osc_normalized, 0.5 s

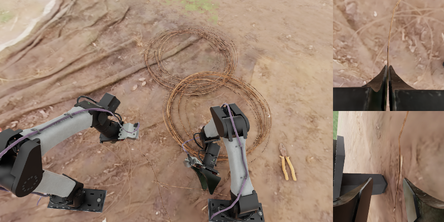R 90 -216 262, -91 32 -28, 39 34 -86, 49. L 230 205 386, 2 -30 -95, -100 -3 -1, 2. Camera -102 -26 1157, 55 2 -84, 7 -100 3

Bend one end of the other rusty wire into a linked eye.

[0.119, 0.012, 0.125, 0.001, -0.060, 0.084, -0.14, -0.001, -0.007, -0.002, -0.002, -0.001, -0.006, 1.00]
